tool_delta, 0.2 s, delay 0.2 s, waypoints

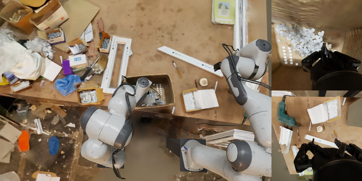R 554 974 332, 0 100 0, -99 0 12, 87. L 35 1262 216, -3 100 -8, -99 -4 -16, 11. Camera 1285, 0 98 20, 100 0 0

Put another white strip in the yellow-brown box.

R500500500499500501501 L507507453500501499489
